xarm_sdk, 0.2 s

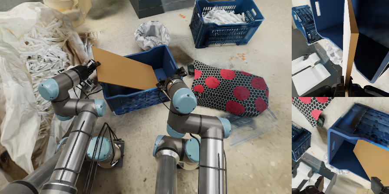R 331 -98 385, 80 9 -59, -40 81 -43, 87. L 399 273 377, 82 -35 -46, -19 59 -79, 8. Camera -159 -7 1038, 48 2 -88, 2 -100 -2
right.set_servo_cartesian([330.8, -98.2, 384.5, -143.9, 43.3, -127.1])
right.set_gripper_position(847)
left.set_servo_cartesian([399.4, 272.5, 377.2, -120.3, 24.3, -126.8])
left.set_gripper_position(73)

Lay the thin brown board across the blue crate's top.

right.set_servo_cartesian([326.9, -76.2, 378.8, -139.3, 43.4, -120.8])
left.set_servo_cartesian([401.0, 267.3, 391.5, -120.1, 24.4, -126.8])
left.set_gripper_position(2)
